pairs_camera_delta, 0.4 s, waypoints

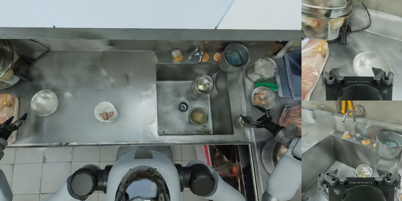R 537 52 968, -44 -55 71, 86 -49 15, 102. L -739 83 981, -4 -62 78, 97 -22 -13, 86. Camera 1147, 3 -21 -98

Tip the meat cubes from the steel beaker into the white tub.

L: position x=+2 y=+1 z=-7 rotation rx=+0.5 ry=+0.1 rz=+0.5 grip=+16
